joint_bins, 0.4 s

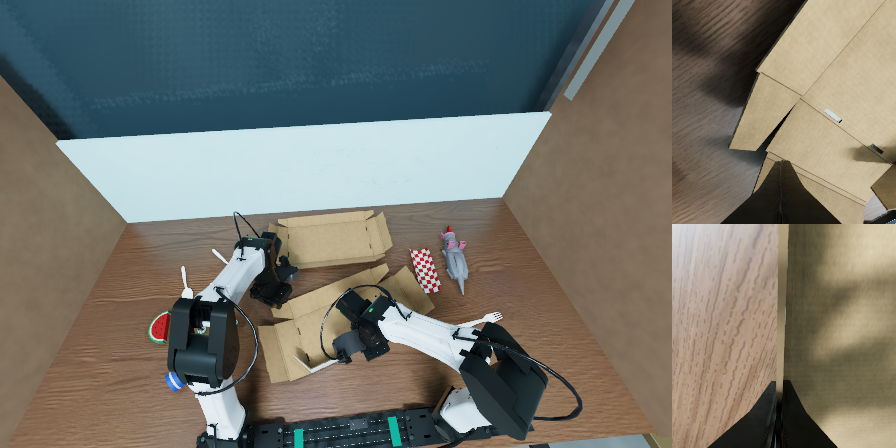R joints 43 88 50 -48 2 -67, 198 -79 53, 8 3 -100, 94 32 9, 2. L joints -12 110 85 -73 7 22, 315 166 94, -15 -9 -99, -53 -83 15, 0. Camera -45 9 872, 65 -4 -76, -8 -100 -2

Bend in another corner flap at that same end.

128 128 128 128 128 129 0 140 179 189 101 124 190 0
